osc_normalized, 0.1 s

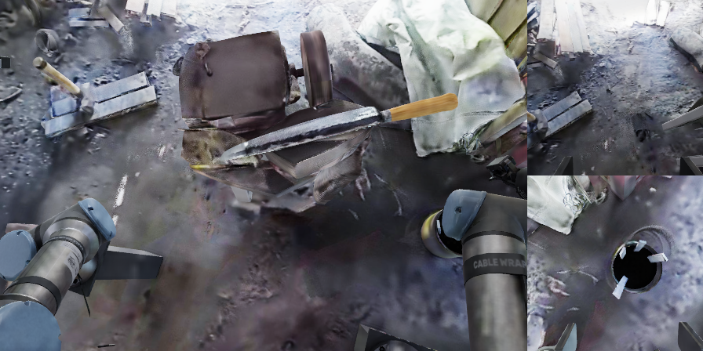R 447 -560 592, 9 -3 -100, -56 -82 -2, 88. L 375 507 859, 50 -1 -87, -2 -100 0, 88. Camera 162 -217 1431, 21 21 -96, 30 -95 -14

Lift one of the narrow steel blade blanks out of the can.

[0.080, -0.024, -0.155, 0.016, 0.030, -0.083, -1.00, 0.000, 0.000, 0.000, 0.000, 0.000, 0.000, -1.00]
